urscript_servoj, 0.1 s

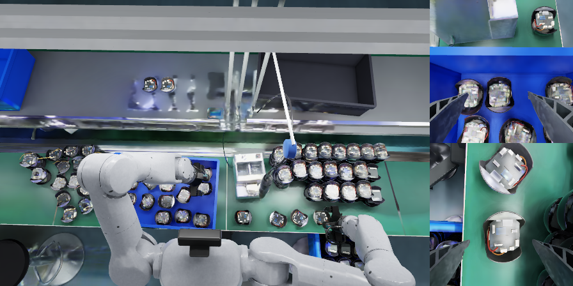R joints -67 27 6 -100 3 -27 18, 148 -527 66, 20 15 -97, 98 7 21, 79. L joints 135 81 -111 -122 -96 2 -14, 290 27 133, -2 -36 -93, -100 3 0, 80. Camera 71 -45 1254, 35 2 -94, 2 -100 -1
servoj([-1.1684, 0.4741, 0.1073, -1.7372, 0.0439, -0.4740, 0.3056]) # right
rq_move(10) # right
servoj([2.3500, 1.4063, -1.9381, -2.1292, -1.6814, 0.0377, -0.2502]) # left
rq_move(9) # left

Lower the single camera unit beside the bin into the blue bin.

rq_move(9) # right
servoj([2.2458, 1.3955, -1.9917, -2.1851, -1.7362, 0.0796, -0.2905]) # left
rq_move(8) # left
